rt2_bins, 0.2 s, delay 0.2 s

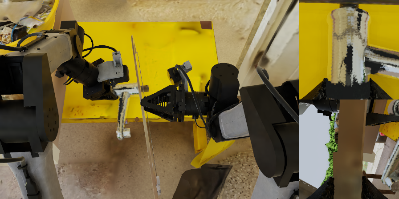R 306 18 119, 4 100 -6, 15 -7 -99, 33. L 402 115 25, 4 -51 -86, -100 -9 1, 42. Camera -9 8 709, 49 0 -87, -1 -100 -1

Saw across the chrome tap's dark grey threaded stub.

0 150 129 134 126 127 125 255 128 128 128 128 128 128 255
